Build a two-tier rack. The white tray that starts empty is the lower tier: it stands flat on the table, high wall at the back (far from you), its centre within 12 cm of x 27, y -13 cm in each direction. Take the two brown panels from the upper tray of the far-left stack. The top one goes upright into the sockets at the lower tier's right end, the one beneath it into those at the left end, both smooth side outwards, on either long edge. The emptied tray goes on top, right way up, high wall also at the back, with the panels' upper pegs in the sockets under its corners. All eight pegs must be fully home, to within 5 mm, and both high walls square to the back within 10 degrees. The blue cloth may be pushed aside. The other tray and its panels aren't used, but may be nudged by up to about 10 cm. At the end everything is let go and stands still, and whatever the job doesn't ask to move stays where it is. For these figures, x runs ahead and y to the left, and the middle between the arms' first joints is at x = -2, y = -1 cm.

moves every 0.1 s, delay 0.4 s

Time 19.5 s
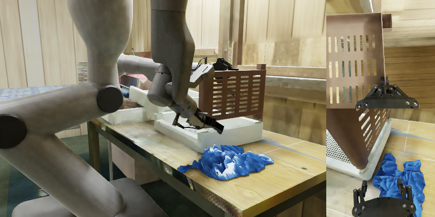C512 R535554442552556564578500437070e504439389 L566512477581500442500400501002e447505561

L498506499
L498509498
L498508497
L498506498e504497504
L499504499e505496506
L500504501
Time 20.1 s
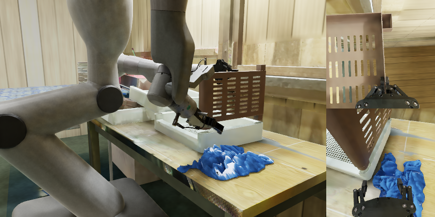C512 R535554442552556564578500437070e504439389 L566513477581498442499400502002e447505561

L500504500
L499504499
L499504499
L499503498
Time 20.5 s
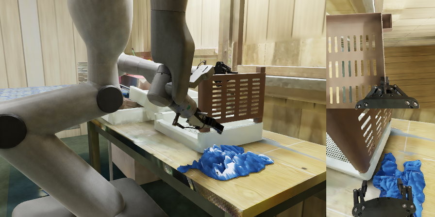C512 R535554442552556564578500437070e504439389 L565515476581498441499400502002e448504562

L499504499
L500504500e504497503
L501506501e505496504
L501506501
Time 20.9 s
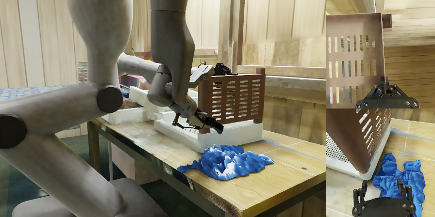C512 R535554442552556564578500437070e504439389 L565516476581498441499400502002e449504562

L501508502
L501510501
L500500500500500500499
L500500500
